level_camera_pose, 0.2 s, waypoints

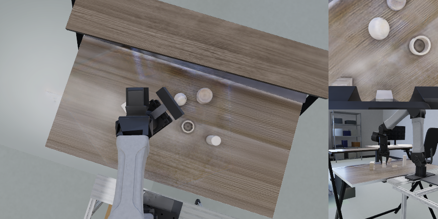R -55 799 23, 27 95 16, 58 -3 -81, 26. Camera 848, 0 100 9, 100 0 0
R486700256527595516558497419026

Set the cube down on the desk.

R486702256527594520558501419000
